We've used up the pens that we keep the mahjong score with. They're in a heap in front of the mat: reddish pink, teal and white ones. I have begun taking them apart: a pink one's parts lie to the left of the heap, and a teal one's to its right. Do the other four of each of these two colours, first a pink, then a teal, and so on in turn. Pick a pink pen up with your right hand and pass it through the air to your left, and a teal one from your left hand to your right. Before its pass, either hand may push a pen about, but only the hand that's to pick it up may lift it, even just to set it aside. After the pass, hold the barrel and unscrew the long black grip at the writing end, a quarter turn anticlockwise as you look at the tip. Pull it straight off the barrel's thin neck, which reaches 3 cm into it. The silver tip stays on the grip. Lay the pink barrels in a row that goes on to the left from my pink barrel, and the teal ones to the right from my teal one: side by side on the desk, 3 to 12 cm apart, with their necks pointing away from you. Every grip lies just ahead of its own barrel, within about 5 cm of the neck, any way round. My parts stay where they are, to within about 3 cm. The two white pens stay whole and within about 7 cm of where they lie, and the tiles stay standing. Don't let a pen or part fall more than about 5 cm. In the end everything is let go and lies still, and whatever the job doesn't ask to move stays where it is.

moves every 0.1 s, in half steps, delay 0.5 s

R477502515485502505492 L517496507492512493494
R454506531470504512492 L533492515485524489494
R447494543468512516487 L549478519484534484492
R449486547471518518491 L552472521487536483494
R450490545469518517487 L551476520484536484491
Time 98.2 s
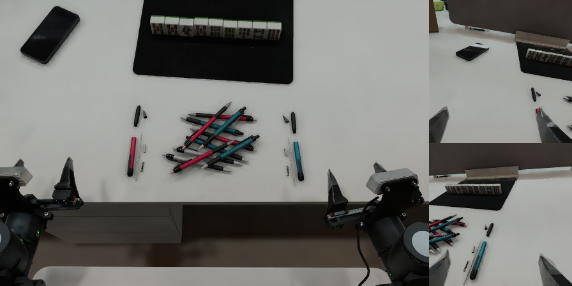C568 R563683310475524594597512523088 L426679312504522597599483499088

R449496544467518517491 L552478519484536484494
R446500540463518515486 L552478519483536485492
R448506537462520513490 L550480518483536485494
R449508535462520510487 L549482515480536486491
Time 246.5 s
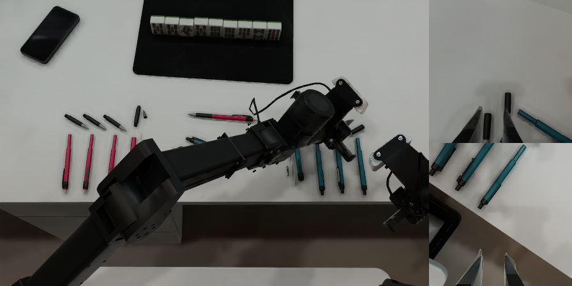C568 R588689300500596526578483561023 L565697344574552542555490417020

R434502538498486499500 L433462488481502489500
R460498528501494498500 L458474489488502493500
R462498529501494498500 L458476489487504495505
R449498535499490497500 L444476485482504494505
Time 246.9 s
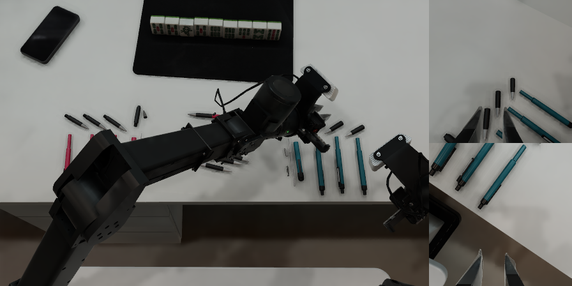C568 R586689301500597525576483563023 L552689342578552536553477419020

R433500542500486500500 L427472485479504492500
R458498529503494499500 L451480492487502495500
R460498528501494498500 L453486489487504495500
R447498534499490497500 L442486480482506494500
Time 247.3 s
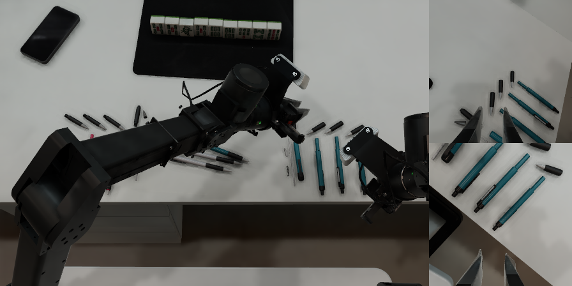C568 R576690306499597523570484570023 L542684341580551532552467421022

R433500539498486499500 L426480484478504494500
R459500527500492500500 L451484492486502496500
R460500528502492501500 L453488486484504495500
R447500534501490498500 L440488479480506495500
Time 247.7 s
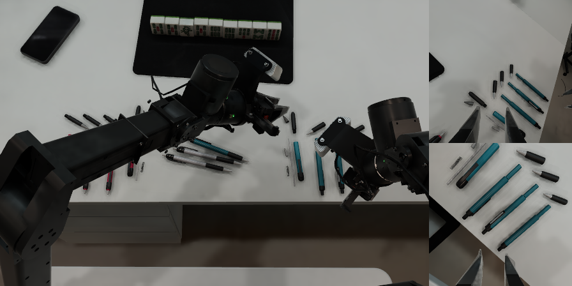C568 R566690311498597522564484576023 L532681339582551527551458425025

R430500540500486500500 L424482483478504494500
R432500541500486500500 L424482483478504494500
R433500539500484500500 L425484477478506494500
R434500538498484499500 L424484476477508496500
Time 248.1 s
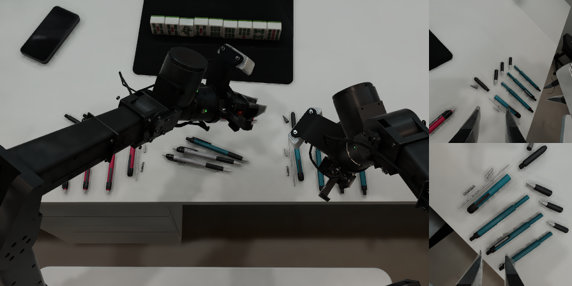C568 R555690317497598520556485582023 L519678338584551521549448430025

R459500522498490499500 L453488482486508496500
R459500522498490499500 L454488480486508496500
R449498528498486499500 L444480481484506495500
R433500535498482499500 L425476481480504495500
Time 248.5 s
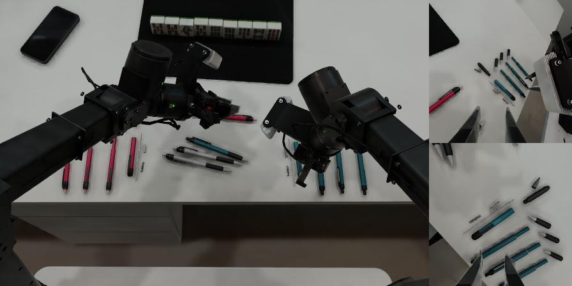C568 R544691324495598519547485587023 L506675337585550516548439437025

R433502535498482499496 L424478479478506494505
R433504535498482499500 L427480474478508494505
R432506532497482498500 L427478474478508494500
R459504518498488499500 L455486478484506495500
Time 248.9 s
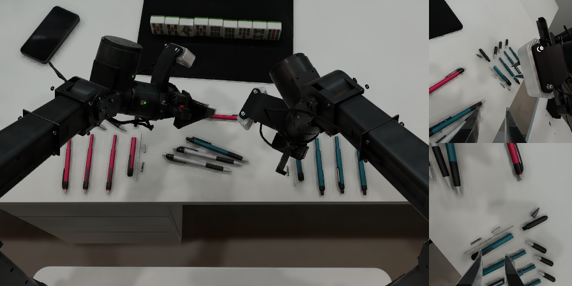C568 R534691330494598518540486590023 L495673335586551510546432443025

R462508517497488501500 L456486476482506494500
R450508526497486501500 L446482478481506493500
R438514531497484501500 L433480479479504492500
R456510516497486501500 L455484478483504493500
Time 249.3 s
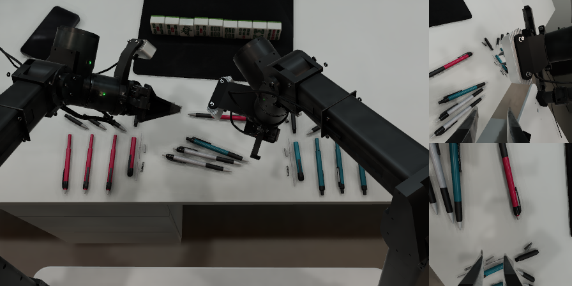C568 R521692337493598516530486595020 L480670334586550504546426451029

R467508513497490501500 L485486482491504492500
R470506515497490501500 L502486489495504492500
R470508512497490501500 L504488493497502494500
R474508508497492501500 L504490493495500492500
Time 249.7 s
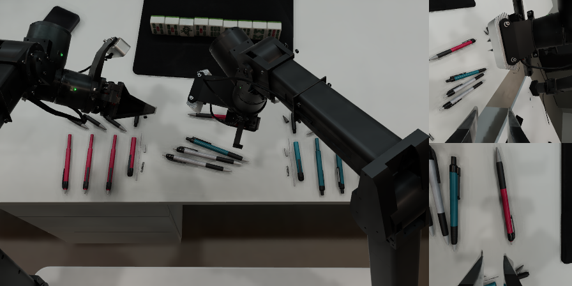C568 R512694342493599515522487597020 L469668332586551498545421458029

R479506508497494501500 L504490493495500492500
R483504506 L504490493495500492500
R486502504499496502500 L503492495
R486502504499494502500 L501496498
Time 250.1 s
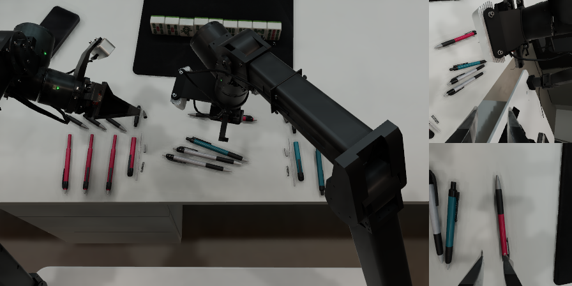C568 R506696345492599513516488598020 L467668331586550496544420459029

R485502505
R485504505498496499500
R490502501
R497500498
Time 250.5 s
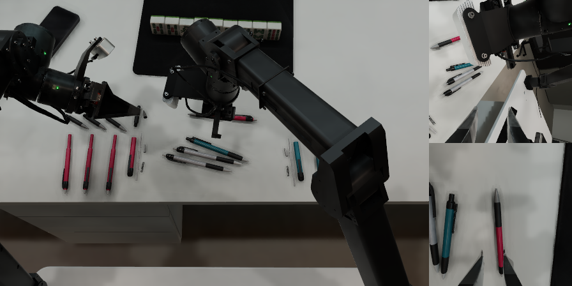C568 R503697347492599512513489598020 L468667330588548495542419460029

hold
hold
hold
R486518504501498503500
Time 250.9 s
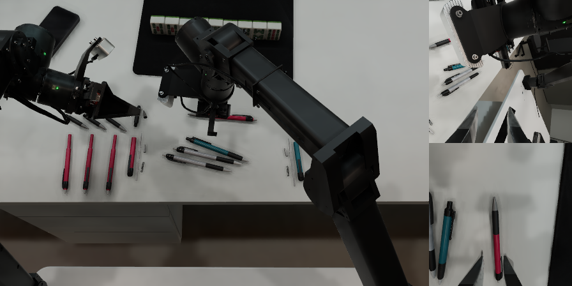C568 R500698348492599512511489599020 L468666330588547494542418460029

R475540506
R472556509501496503500
R475556506
R484544507
R490538506
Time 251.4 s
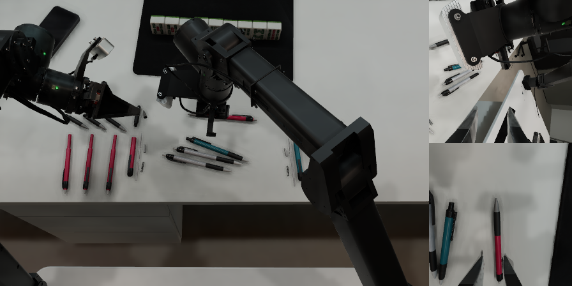C568 R500698348492599512510489599020 L468666330588547495542418460029

R492530505
R494526503
R495516501500500500481
R496508500500500500481
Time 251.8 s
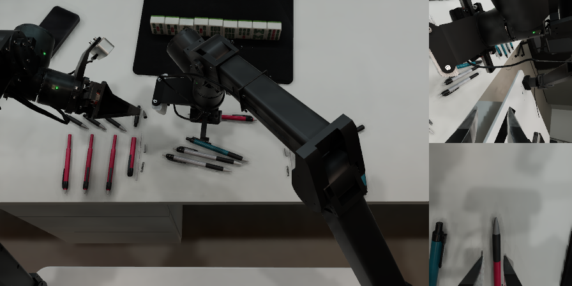C568 R496708349491599512509489599020 L468666330588547495542418460029

R497506501500500500492
R499506502500500500492
R500508500500500500491
R501486498
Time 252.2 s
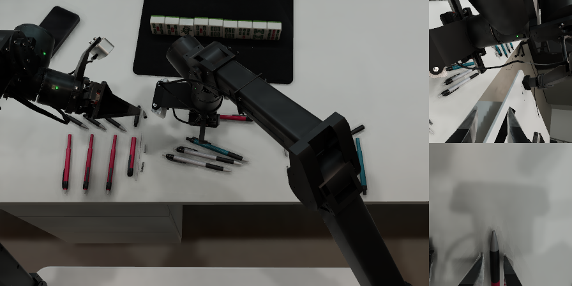C568 R495712350491599512509489599010 L468666330588547495542418460029

R501464498
R502454497 L505502499
R501452498 L510504499
R502468497494548506492 L513506498
R501482498490594513492 L514506499
R502492497486624515492 L514506499
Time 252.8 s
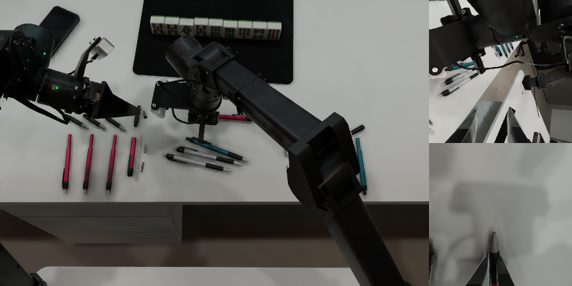C568 R495710350491599512508489599010 L468666330588547495542418460029

R501494498485632517492 L515506497
R500494500487632518492 L515506497
R500496500487634518492 L514504499
R502496501487634518492 L514504499
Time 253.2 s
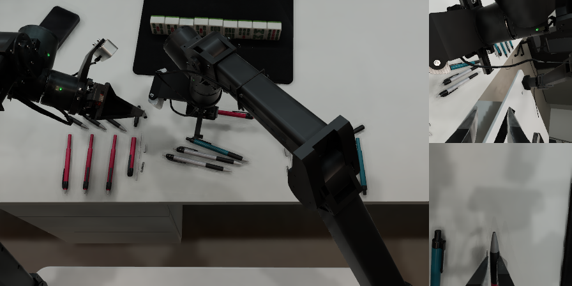C568 R495705350491599512532492594010 L469668330588547494542418461029

R501494503487634518492 L514504499
R502480501499596525492 L514504499
R501464498513558529492 L514506499
R496448502524534530492 L514506499
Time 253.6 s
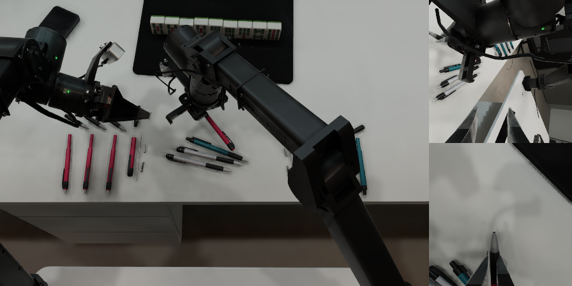C568 R495705349492599511590503543010 L472669330588547494541418461029

R490442508529528533492 L514506499
R492450505526526534492 L514506499
R495452504525526533492 L514506499
R494450506524524535492 L512506500
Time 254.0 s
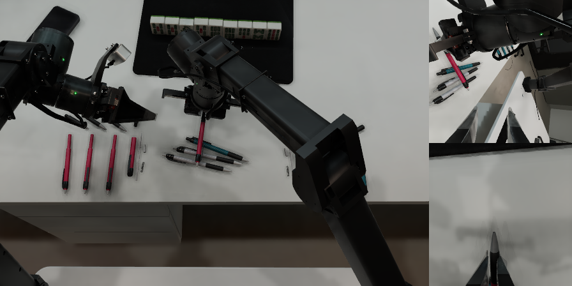C568 R496705347489598514598513483010 L474670329588547494541418461029

R495448504525524536492 L512506500
R495450501524522538492 L513506501
R496448500524522538492 L514506499
R498450499522522538492 L513508501
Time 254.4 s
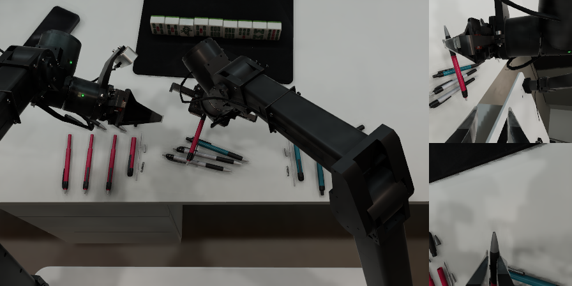C568 R496698346475592530590534471010 L477671329588547494541417461029

R500450500522522538492 L512508500
R501452498521520540492 L513508501
R503450495522518541492 L513510501
R503452495521516540492 L511510502
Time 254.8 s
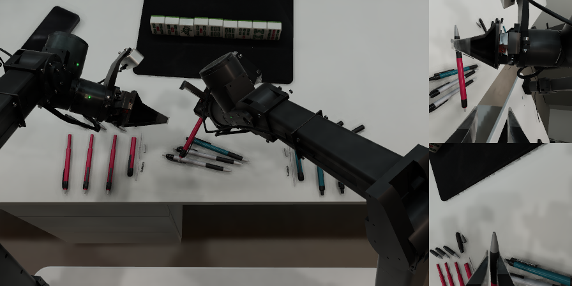C568 R497692344463581545577554465010 L479672329588546494541417461029

R502456497518514536492 L508508502
R501460498515514530492 L505508503
R501468503509510519492 L503506502
R501470503510508518492 L503506502
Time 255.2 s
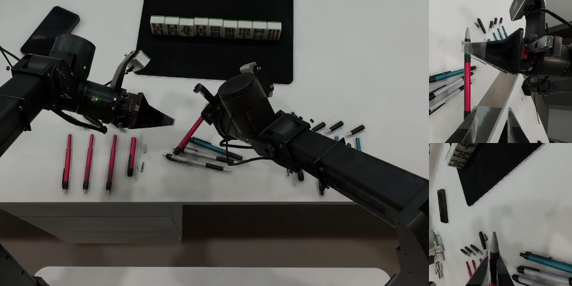C568 R498686341451565559556575464010 L482674329589546493540417462029

R504474500510506518492 L503506502
R505472496511508520492 L505506503
R502468497512508523492 L505508503
R503470499509506519492 L503506502
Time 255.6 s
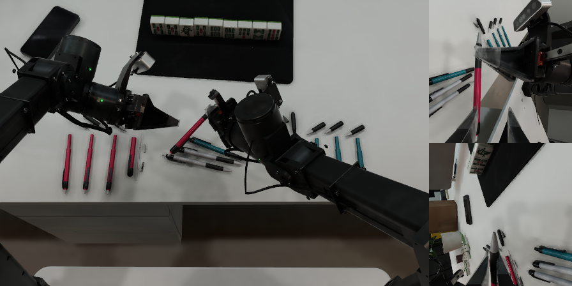C568 R498683339447555564544583465010 L483674329589546493540417462029

R501474505507504511492 L501506503
R500478507508504507492 L499506502
R501482505506504506492 L499504502
R501484505504504505492 L499504502
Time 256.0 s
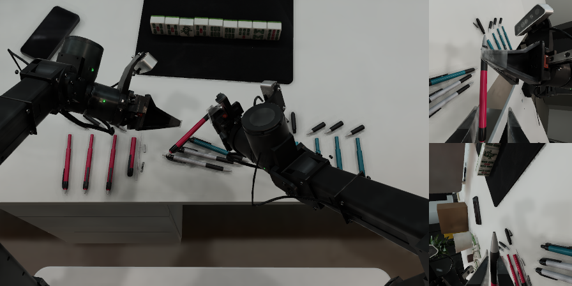C568 R499682337444547568535588467010 L485675329589546493540417462029

R500484504504502505492 L501504503
R500488504
R500490504
R501496503
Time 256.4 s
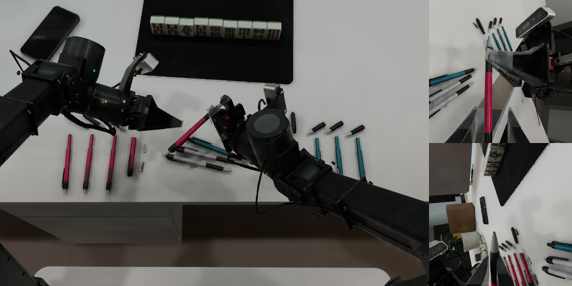C568 R499680337443544569531590468010 L485675328588546493540417462029

hold
hold
hold
L522510499500500500494
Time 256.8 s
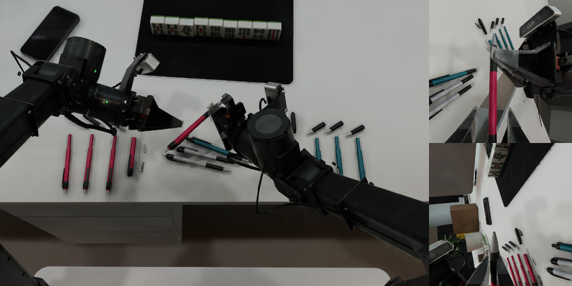C568 R499679338443542570529591470010 L485675329588547494542418461029

L544520500500502500494
L537516501
L520512505498498499495
L512512503497498501495
L508508502499498502477
L504506500499500502480
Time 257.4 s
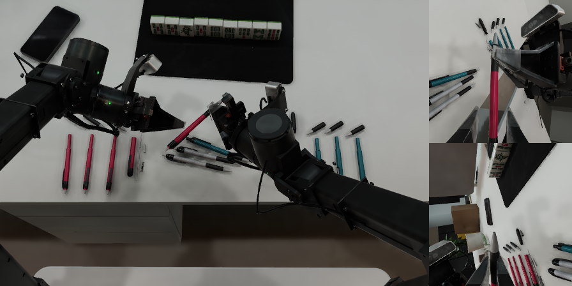C568 R499678338443542571529591470010 L489677328588548494542418461024

L503500499497500498491
L503500499497502498491
L503500499498502499491
R498500499500500500514
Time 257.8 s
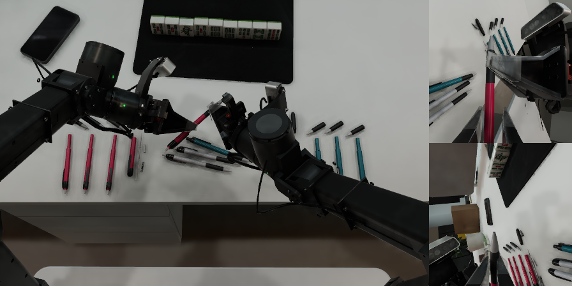C568 R499678338443542571529591470010 L491679329587549495543419461010

R498500499500500500514
R498500499500500500511
hold
hold
hold
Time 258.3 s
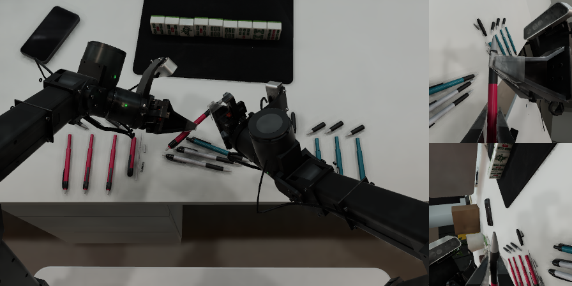C568 R499678338443542571529591470011 L492679329587548494543418461010

hold
R497498498503484499512 L496502500514504496491
R496496495504468500512 L493504500525508494491
R491494492505458499507 L490504501534510494491
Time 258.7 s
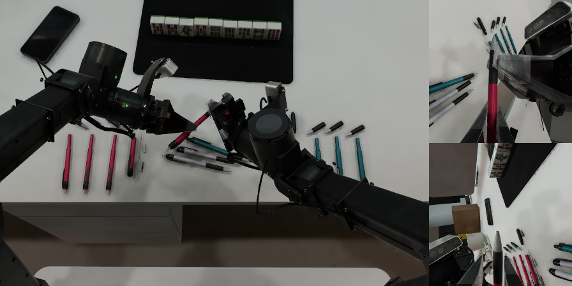C568 R499678338443542571529591470022 L492679329587548494543418462010

R488494488506456497500 L492500502539512493491
R485496486506454494500 L492500502541512494491
R487500483504452493500 L489502503539512493491
R490502482501452491500 L489500503541512494491
